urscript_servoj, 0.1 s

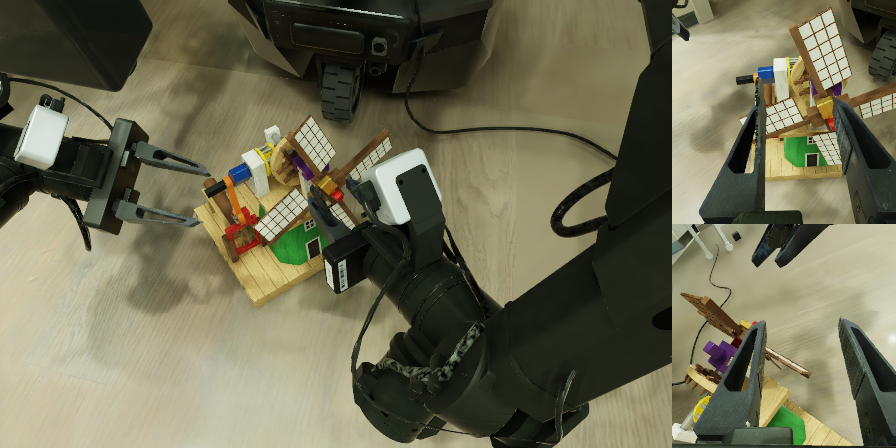R joints 28 89 -45 -38 57 -55, 272 -43 281, -4 100 -8, 92 0 -40, 45. L joints -26 101 -100 65 -43 135, 243 93 281, -66 -73 -18, -74 67 -4, 38. Camera 516 163 642, -56 -14 -82, -25 97 0
servoj([0.4863, 1.5461, -0.7781, -0.6674, 1.0011, -0.9578]) # right
rq_move(143) # right
servoj([-0.4543, 1.7604, -1.7491, 1.1426, -0.7449, 2.3607]) # left
rq_move(158) # left

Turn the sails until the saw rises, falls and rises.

rq_move(140) # right
servoj([-0.4456, 1.7590, -1.7372, 1.1326, -0.7548, 2.3626]) # left
rq_move(154) # left
